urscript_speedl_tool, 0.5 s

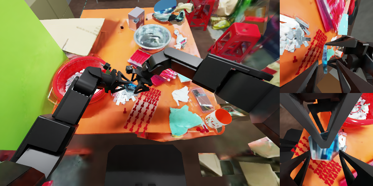R -35 487 316, -60 78 -18, -23 4 97, 75. L -75 462 308, 74 65 20, 62 -76 17, 48. Base. Camera 642, -1 87 49, 100 1 0

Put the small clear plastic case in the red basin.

speedl(in_tool([0.011, 0.005, -0.006, -0.02, 0.04, -0.01]), a=5) # right
rq_move(165) # right
speedl(in_tool([0.002, -0.002, -0.003, 0.01, 0.00, 0.00]), a=5) # left
rq_move(132) # left
set_base([0.000, 0.000, 0.000])
